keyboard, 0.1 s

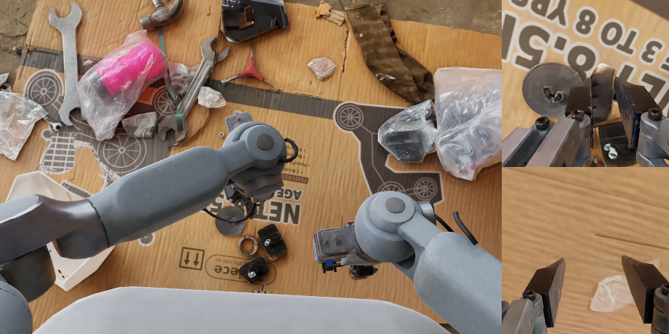R 180 1143 150, -3 100 -1, -14 0 99, 46. L -2 1164 264, -3 100 -1, 96 3 29, 18. Camera 1211, 0 96 27, 100 0 0

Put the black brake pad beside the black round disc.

R> d26 s4 e8 L> f10 w1 x18
